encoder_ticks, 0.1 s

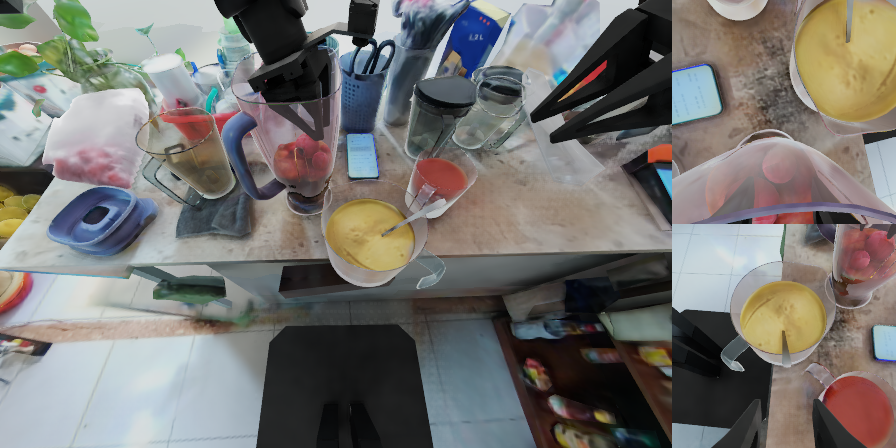R joints -82 68 67 -115 -112 46 68, 399 -182 257, -7 70 -71, 100 10 -1, 28. L joints 104 -32 -103 96 101 -42 -63, 493 46 187, -15 -36 -92, -97 24 7, 32. Torso joints 80. Base. Camera 217 25 381, 50 0 -86, -1 -100 0
1111,2826,2811,736,777,2573,2826,28,3229,1686,881,3139,3194,1575,1336,32,80,0,0,2048

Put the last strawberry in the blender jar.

1111,2826,2811,736,777,2573,2826,30,3297,1686,884,3116,3290,1549,1283,34,80,0,0,2048
